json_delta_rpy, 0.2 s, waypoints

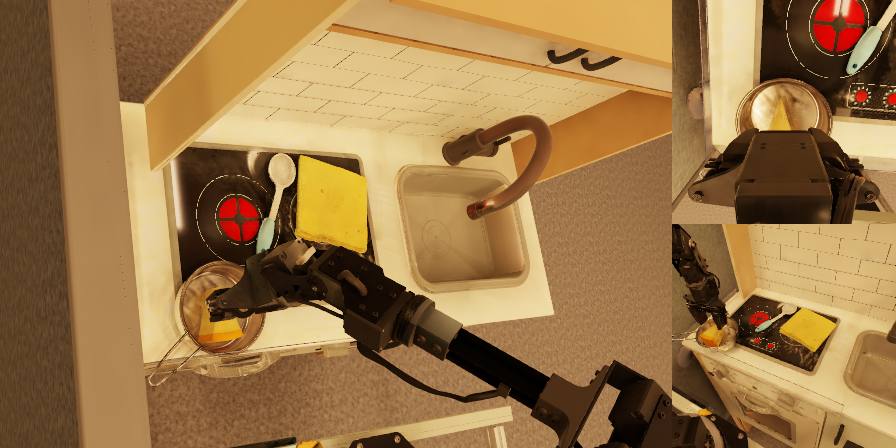R 227 168 68, -1 0 -100, 11 -99 0, 46. Camera 137 504 700, 22 -58 -78, -13 -81 57

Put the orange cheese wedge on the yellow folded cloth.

{"arm": {"position": {"x": 0.0, "y": 0.5, "z": -3.5}, "rotation": {"roll": 0.0, "pitch": -0.1, "yaw": 0.0}, "grip": 0.80}}
